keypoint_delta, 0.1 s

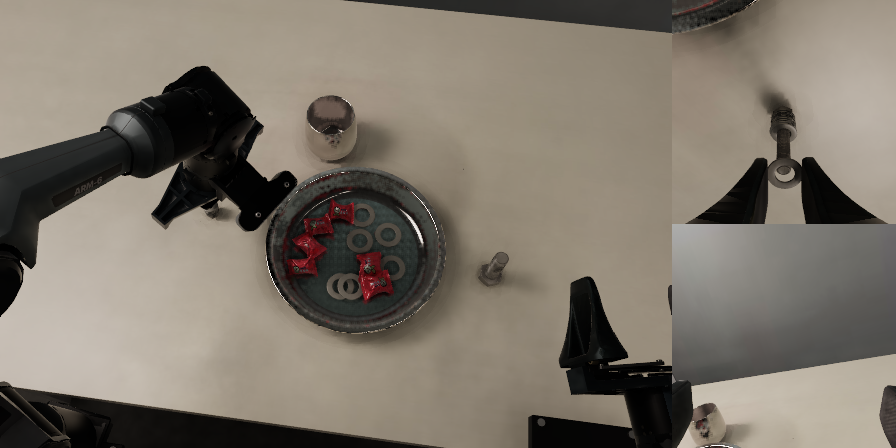R 261 492 160, -7 -4 100, 95 31 8, 100. L -158 655 350, -21 97 16, -62 0 -78, 18. Camera 741, 0 91 42, 100 0 0

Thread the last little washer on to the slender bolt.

R500500500 L499501502505500505498500496
